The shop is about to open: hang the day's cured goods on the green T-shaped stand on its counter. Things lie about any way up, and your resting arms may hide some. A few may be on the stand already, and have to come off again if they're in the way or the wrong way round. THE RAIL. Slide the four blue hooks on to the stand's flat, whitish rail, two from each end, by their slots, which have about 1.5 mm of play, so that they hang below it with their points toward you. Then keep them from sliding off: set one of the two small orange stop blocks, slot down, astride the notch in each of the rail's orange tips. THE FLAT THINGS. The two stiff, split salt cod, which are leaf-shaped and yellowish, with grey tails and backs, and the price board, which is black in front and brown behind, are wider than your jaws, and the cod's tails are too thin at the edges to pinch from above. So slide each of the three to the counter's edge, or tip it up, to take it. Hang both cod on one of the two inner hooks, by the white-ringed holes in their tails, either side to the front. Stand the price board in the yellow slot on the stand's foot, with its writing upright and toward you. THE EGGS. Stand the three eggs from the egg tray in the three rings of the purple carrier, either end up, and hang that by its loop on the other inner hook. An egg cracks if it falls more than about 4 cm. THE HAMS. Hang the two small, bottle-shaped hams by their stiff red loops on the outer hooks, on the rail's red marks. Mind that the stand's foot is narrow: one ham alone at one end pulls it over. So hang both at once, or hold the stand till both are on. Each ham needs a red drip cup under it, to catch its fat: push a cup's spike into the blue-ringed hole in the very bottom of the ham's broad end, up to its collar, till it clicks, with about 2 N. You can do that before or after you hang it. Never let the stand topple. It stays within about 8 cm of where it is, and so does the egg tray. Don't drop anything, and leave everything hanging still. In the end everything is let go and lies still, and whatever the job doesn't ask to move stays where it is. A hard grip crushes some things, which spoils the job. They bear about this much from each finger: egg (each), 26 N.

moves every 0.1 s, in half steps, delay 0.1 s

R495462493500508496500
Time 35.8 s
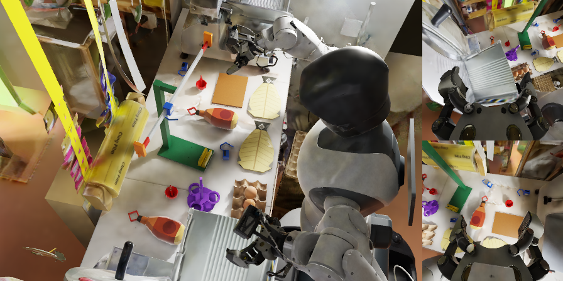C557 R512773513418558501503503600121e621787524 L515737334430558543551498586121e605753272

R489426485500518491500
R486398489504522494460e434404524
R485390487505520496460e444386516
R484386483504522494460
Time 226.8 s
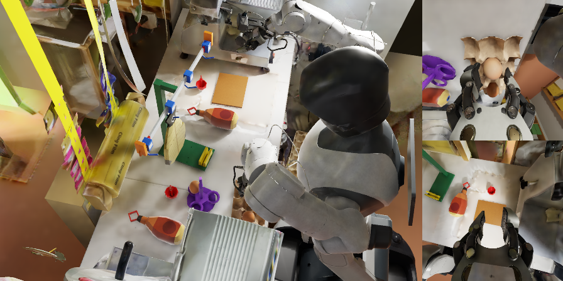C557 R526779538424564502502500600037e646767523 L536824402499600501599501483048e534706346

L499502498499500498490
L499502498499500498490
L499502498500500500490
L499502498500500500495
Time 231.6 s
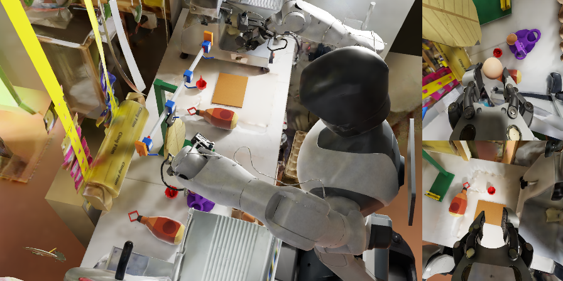C557 R526779538424564502502500600038e646767523 L476785400482590540575539447040e544699329

L531636465465528480500e460522594
L541638454462528477500e464530597
L543614453466526478500e470532585
L529572468478518485500e481524556
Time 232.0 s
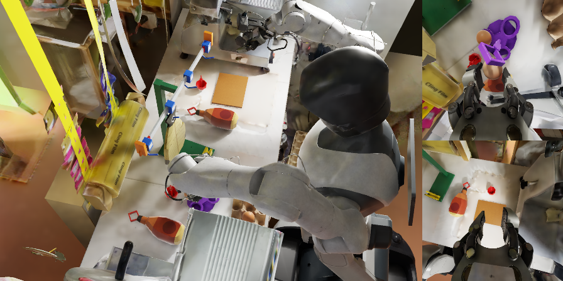C557 R526779538424564502502500600038e646767523 L483809393501598520566514426040e538702345

L509530485489506496500e493512523
L500508496
hold
hold
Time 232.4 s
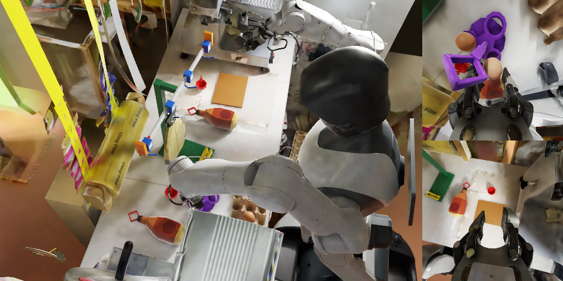C557 R526779538424564502502500600038e646767523 L485816389506599513563506422040e536705351

hold
L502514504
L503524507
L503530507
L502522506
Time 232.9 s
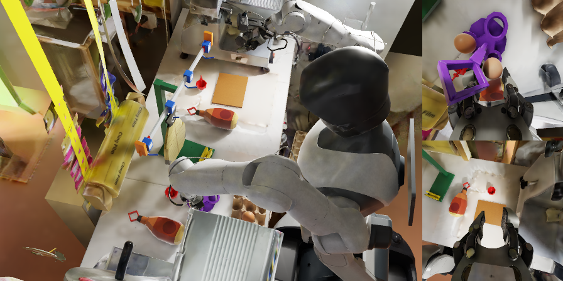C557 R526779538424564502502500600038e646767523 L486819390506599513563506422040e535706353

L502522504e499508527
L499526503e498510529
L501520497
L501508497499500498514
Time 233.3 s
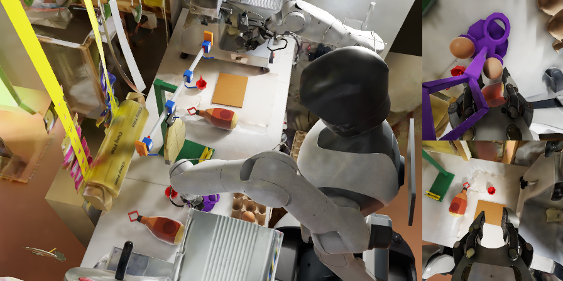C557 R526779538424564502502500600038e646767523 L486824391506599513563506422040e534708356

L500500500500500500512
L499500498500500500508
hold
hold
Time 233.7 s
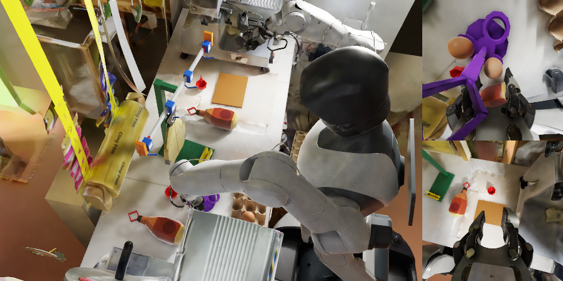C557 R526779538424564502502500600038e646767523 L486824391506599513563506422051e534708356

hold
L498476496
L498452494
L493438494
L492436492e530474504
L492460497e522484510
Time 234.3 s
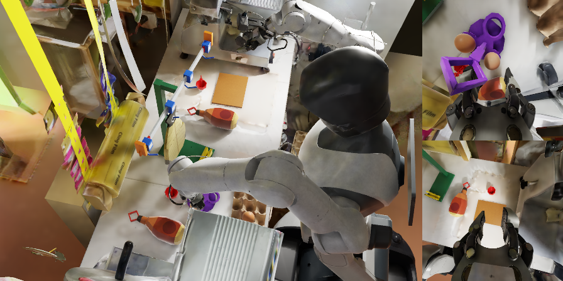C557 R526779538424564502502500600038e646767523 L486815390507599513563506422051e537704354

L492486497
hold
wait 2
L500456500
L500414500
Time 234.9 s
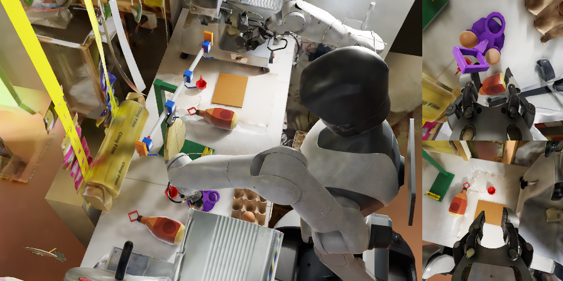C557 R526779538424564502502500600038e646767523 L486810389507599512563505422051e541702355

L492392506
L495394504e548472514
L495394504e548476525
L492394497
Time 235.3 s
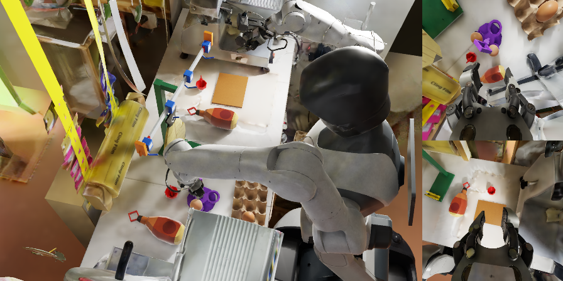C557 R526779538424564502502500600038e646767523 L486790390508599513563505422051e548697355

L493394499
L494396502e529490516
L495438504e518496521
L493482499
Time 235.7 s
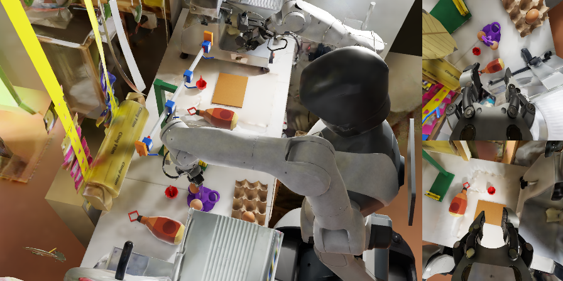C557 R526779538424564502502500600038e646767523 L486770390507599513563506422051e554694356

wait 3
Le500500500
L502506506502500499500e502500499
L508514514504500500500e504498498
L515522520507500501500e510496498
